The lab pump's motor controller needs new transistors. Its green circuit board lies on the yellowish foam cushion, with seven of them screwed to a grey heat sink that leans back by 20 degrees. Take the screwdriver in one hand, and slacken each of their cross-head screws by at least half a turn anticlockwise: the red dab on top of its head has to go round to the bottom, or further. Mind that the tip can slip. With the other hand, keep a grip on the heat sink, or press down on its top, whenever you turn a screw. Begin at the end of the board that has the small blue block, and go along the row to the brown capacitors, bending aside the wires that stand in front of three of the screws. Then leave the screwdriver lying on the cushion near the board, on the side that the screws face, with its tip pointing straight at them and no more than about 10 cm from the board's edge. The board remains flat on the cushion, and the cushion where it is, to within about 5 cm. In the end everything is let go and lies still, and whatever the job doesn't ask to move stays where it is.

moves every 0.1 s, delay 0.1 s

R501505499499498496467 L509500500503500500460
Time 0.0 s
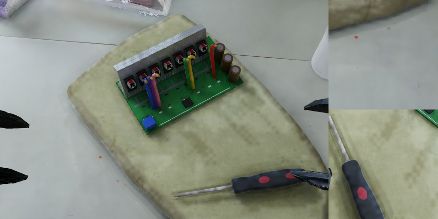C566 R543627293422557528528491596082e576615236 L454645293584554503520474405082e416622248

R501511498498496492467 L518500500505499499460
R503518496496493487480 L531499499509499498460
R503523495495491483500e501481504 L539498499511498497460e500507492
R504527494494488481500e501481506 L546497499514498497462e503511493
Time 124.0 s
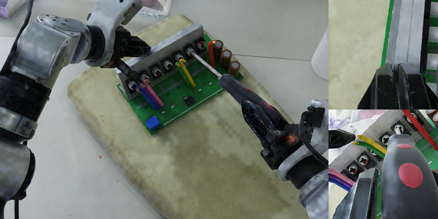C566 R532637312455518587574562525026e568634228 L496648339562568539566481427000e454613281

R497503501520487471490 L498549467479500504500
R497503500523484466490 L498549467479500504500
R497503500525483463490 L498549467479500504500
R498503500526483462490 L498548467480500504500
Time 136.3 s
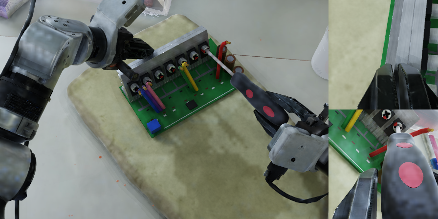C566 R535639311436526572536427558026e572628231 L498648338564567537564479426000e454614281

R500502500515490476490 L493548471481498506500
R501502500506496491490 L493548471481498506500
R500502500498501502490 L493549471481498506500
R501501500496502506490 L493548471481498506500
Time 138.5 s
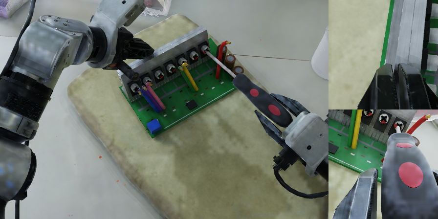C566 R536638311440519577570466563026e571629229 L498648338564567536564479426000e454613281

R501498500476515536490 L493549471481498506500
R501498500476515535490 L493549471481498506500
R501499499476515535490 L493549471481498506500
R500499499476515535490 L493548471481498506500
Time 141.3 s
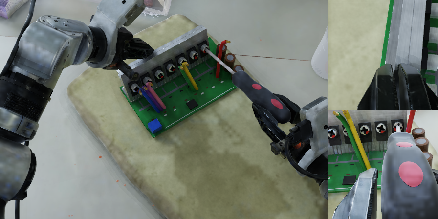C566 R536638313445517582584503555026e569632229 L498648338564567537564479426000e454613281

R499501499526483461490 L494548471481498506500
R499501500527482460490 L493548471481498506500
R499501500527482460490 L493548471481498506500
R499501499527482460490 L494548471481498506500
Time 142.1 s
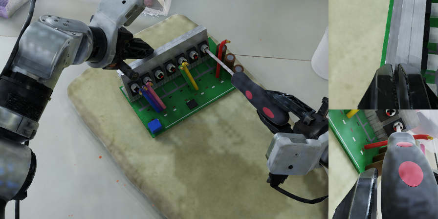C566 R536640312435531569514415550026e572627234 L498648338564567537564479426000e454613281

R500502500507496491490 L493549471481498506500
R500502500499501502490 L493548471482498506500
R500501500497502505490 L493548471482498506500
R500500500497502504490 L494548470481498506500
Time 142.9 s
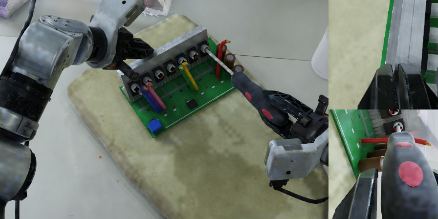C566 R536640312435533568502411545026e572626235 L498648338564567537564479426000e454613281

L493549471481498506500
L494548471481498506500
L493548471481498506500
R501499500499500501490 L493549471481498506500
R502497500498501502490 L494548471481499506500
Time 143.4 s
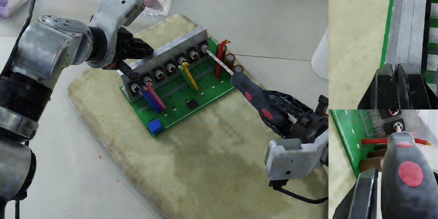C566 R536640312435532568503411545026e572626235 L498648338564567537564479426000e454613281

R503496498 L493548471481498506500
R504496496500500500490 L493549471482498506500
R506495493 L493549471482498506500
R507494492 L493548471481498506500
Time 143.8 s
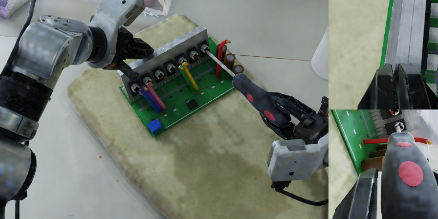C566 R536639310434533568505412547026e573625233 L498648338564567537564479426000e454613281

R510490489498502505490 L493548471481498506500
R512485488496505511490 L493549471481498506500
R514484484492507517490 L494542474483499505500
R515484482490509520490 L495536478485499504500
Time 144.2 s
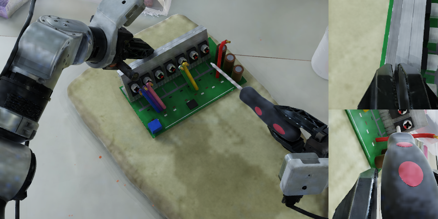C566 R539639305433533567512416553026e574623228 L498648338564567537564479426000e454613281

R511488480487511524490 L496525483488499503500
R507492480486512526490 L497517488491499503500
R504495480485513527490 L498508493493499502500
R504498481485513526490 L500500499497500500500
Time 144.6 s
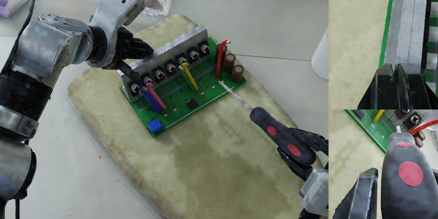C566 R542638296434526570542435564026e574621217 L498647338564568536565478427000e455613281

R501501481485513526490 L500497499
R499504481485513525490 L500494499
R494507481485512524490 L500485498
R491510481485511522490 L498479498501500500500
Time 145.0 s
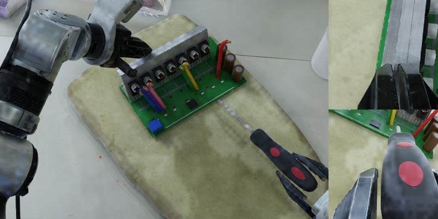C566 R541639288437520576568466565026e571620207 L497645337563570534565476428000e455610281

R488512480485511522490 L492479492
R486515479484511523490 L489478486
R490511486489507515490 L484481477
R495506494494503507490e500496497 L480485470498503499500
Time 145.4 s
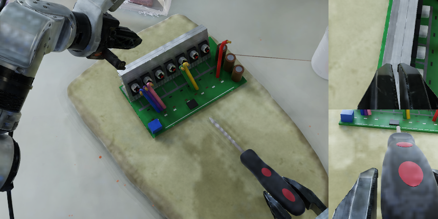C566 R538642281443516580581496558026e567619200 L492637336562570536566479428000e450609281

R498504498e502496501 L477488466499506499500
R499503498 L478490465499509498500
R500503498 L477494464499512498500
R500503498 L477497464498513498500
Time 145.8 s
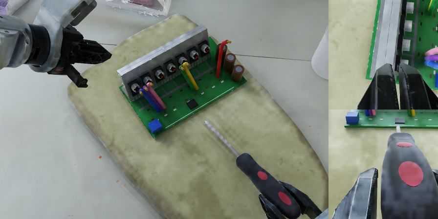C566 R537643281443516581582501558026e567619200 L481633326564570533562479425000e438610276

R500502499 L487500476499509499500
L499501488499505498500
L504501496499502498500
L501501498
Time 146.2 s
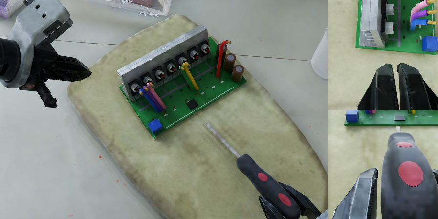C566 R537643280444516581582501557026e567618199 L476632319566570527555479419000e430609272

L500501498
L501501498
hold
hold
hold
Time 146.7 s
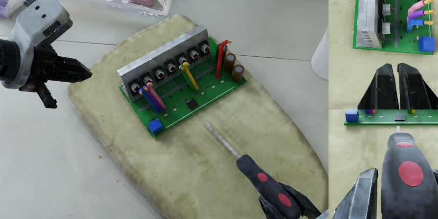C566 R537643280444517581582501557026e567619199 L477632318567569526554477419000e430610272

hold
R500504500500500500505
R501508500
R501511501
R501512501
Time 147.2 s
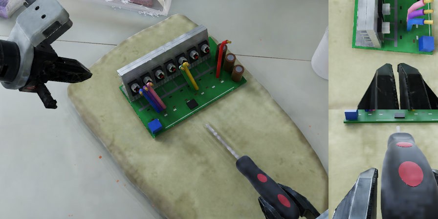C566 R537645280444517581582502557026e566619199 L477632318567569526555477419000e430610272

R501513499498500498500
R502514497495500496500
R503517496492499494500
R503521495488499492500
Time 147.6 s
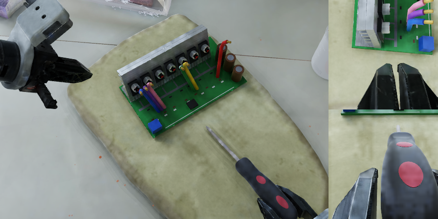C566 R537648280444519581582501557026e566620200 L477632318567569526555477419000e430610272

R503522496488500492500
R503522496488500492500
R502519497489500493500
R502517497490500493500
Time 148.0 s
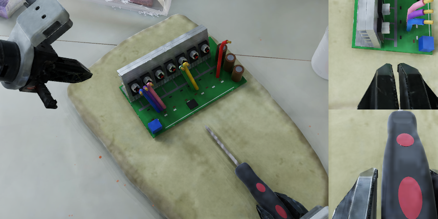C566 R538654279446534577582501557026e568618202 L477632318567569526555477419000e430610272

R502513498493500495500
R501510498494501497500
R501507498496501499500
R501504499
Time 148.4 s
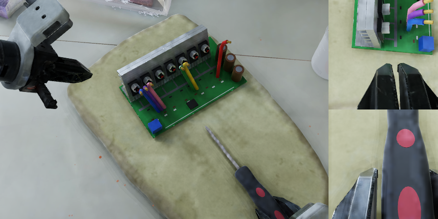C566 R538658279448542574582501557026e570616203 L477632318567569526555477419000e430610272

R501503499
R501504499
R501504499
R501503499
R501502499
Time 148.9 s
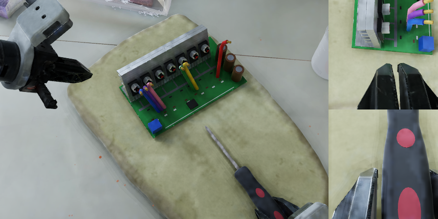C566 R538658279448543574582501557026e570616204 L477632318567569526555477419000e430610272

R501502499
hold
hold
hold
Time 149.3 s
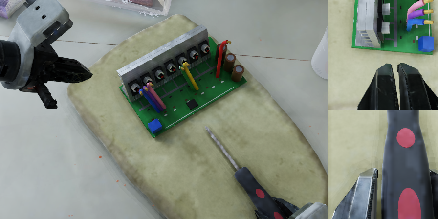C566 R538659278448543574582502557026e570616203 L477632318567569526555477419000e430610272

R501500500500500499527
R500500500500500500528
R499498502501499500517
R499497502
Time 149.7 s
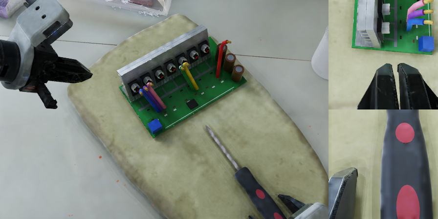C566 R538659278449545573583502556052e570616203 L477632318567569526555477419000e430610272

R500498501
R500498501
hold
R501492500
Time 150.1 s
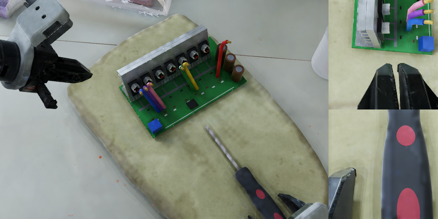C566 R538659278448544573582502557053e570616204 L477632318567569526555477419000e430610272

R501485499
R502475498
R504468499
R508464503
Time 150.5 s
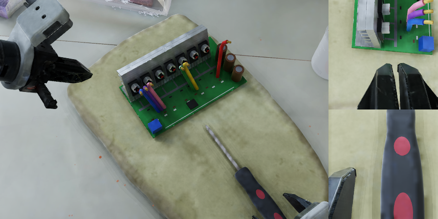C566 R539654277448545573582502557053e570611203 L477632318567569526555477419000e430610272

R512462507
R516463511
R519465513
R514477510
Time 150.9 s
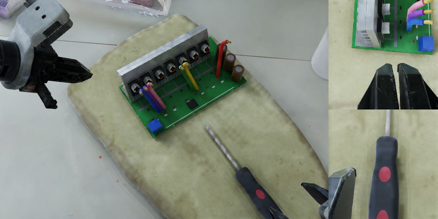C566 R543642279447544572581502558053e570604202 L477632318567569526555477419000e430610272

R510489505
R505497502
R504499501
R504500501
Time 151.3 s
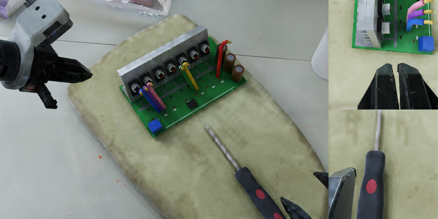C566 R545638281447544573581502558053e571603203 L477632318567569526555477419000e430610272

R504500501
R503500500
R502500500
hold
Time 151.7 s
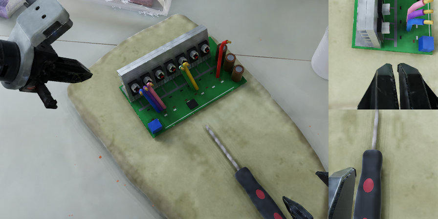C566 R546638281448544573582502557053e571603203 L477632318567569526555477419000e430610272

hold
hold
L500500500500501500540
L500500500500500500540
L499501501500500500540
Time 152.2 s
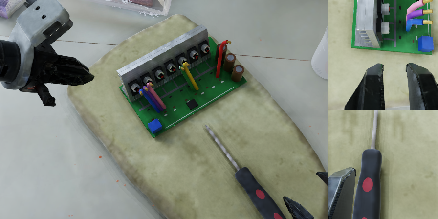C566 R546638281448544573582502557053e571603203 L477632318568569525554477419020e430610272

L499500501500500500523
L499500501500500500510
hold
hold
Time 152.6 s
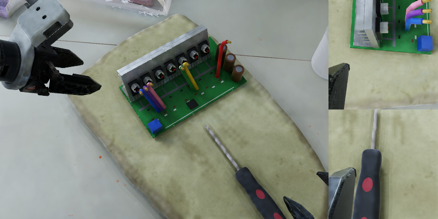C566 R546638281448544573582502557053e571603203 L477633318568569525554476419052e430610272

hold
hold
hold
hold
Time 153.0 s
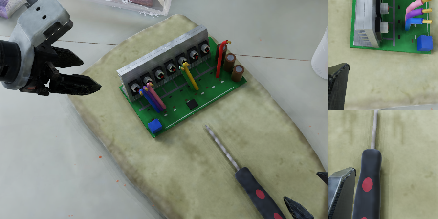C566 R546638281448544573582502557053e571603203 L477633318568569525554476419052e430610272

hold
hold
hold
hold
